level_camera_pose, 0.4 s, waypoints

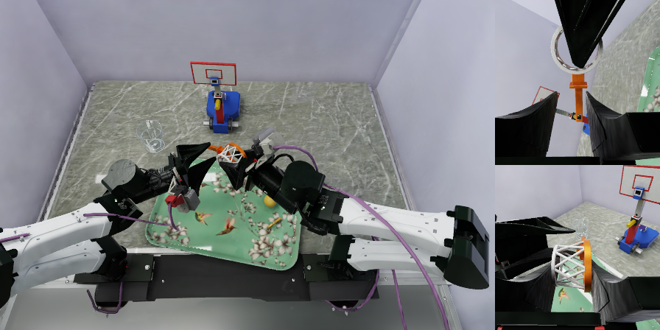R -32 593 384, -74 -4 67, 66 13 74, 41. L -84 609 407, 93 -14 35, 28 89 -36, 39. Camera 878, 1 85 53, 100 -1 0
R492648346426496567566513574041 L479652352593486535528589464039

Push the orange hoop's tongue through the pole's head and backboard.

R492648346427495568567513573029 L473655349594489534525589461039
